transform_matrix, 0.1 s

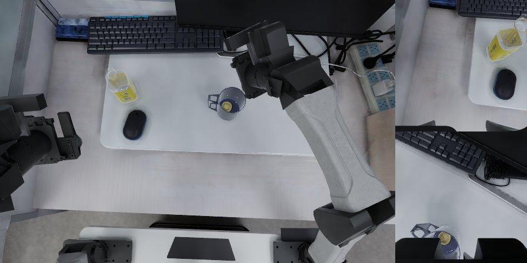R 444 -110 184, 44 24 -87, 47 -88 0, 9. L 287 333 217, 55 5 -83, 9 -100 0, 74. Camera 200 17 807, 20 0 -98, 1 -100 0
right matrix: 0.764 0.471 0.440 0.444 0.408 -0.882 0.235 -0.110 0.499 0.000 -0.867 0.184; gripper: 0.009
left matrix: 0.831 0.094 0.548 0.287 0.078 -0.996 0.053 0.333 0.550 -0.001 -0.835 0.217; gripper: 0.074

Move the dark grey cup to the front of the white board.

right matrix: 0.767 0.471 0.435 0.444 0.408 -0.882 0.236 -0.109 0.495 -0.004 -0.869 0.176; gripper: 0.030
